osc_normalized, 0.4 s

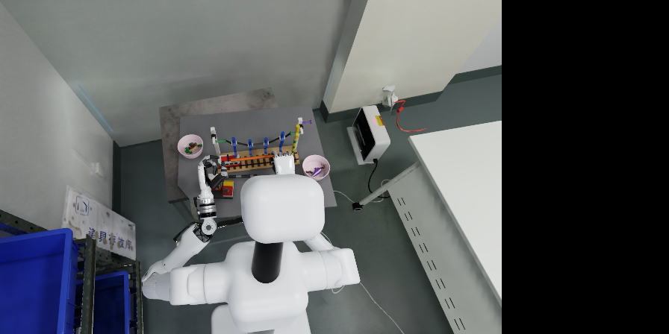R 507 -101 100, 78 50 -37, 49 -12 87, 12, tips -38 132 187, -45 165 207, -50 121 152, -70 125 143, -91 131 136. L 422 104 252, 50 -71 51, 73 66 20, 14, tips 22 103 201, 22 154 212, 33 118 159, 55 122 155, 77 127 151. Camera -101 28 1124, 48 -3 -88, -11 -99 -2

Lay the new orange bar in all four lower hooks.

[0.015, 0.003, 0.000, 0.000, 0.000, 0.000, 1.00, 0.000, 0.000, 0.000, 0.000, 0.000, 0.000, 0.000, 0.000, 0.000, 0.000, 0.000, 0.000, 0.000, 0.000, 0.000, 0.000, 0.000, 0.000, 0.000, 0.000, 0.000, 0.62, 0.000, 0.000, 0.000, 0.000, 0.000, 0.000, 0.000, 0.000, 0.000, 0.000, 0.000, 0.000, 0.000, 0.000, 0.000]
